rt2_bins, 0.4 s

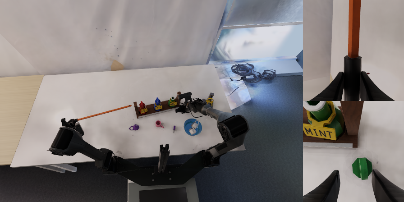R 312 -190 89, 41 10 -91, 24 -97 1, 41. L 250 536 119, 90 8 -43, -43 -10 -90, 20. Camera -183 39 1031, 52 -1 -86, -6 -100 -3

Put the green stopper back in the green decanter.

0 124 122 123 128 130 134 151 128 128 128 128 128 128 255
